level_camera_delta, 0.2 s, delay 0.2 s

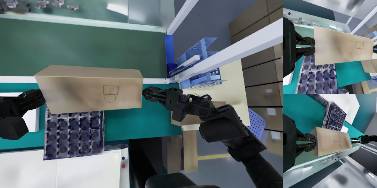R 119 545 68, -75 61 27, -2 -42 91, 0. L -274 548 51, 34 80 49, 8 49 -87, 0. Camera 875, 19 98 11, 98 -19 0

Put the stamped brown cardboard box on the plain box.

R530467484496498499500 L575473497494511488500
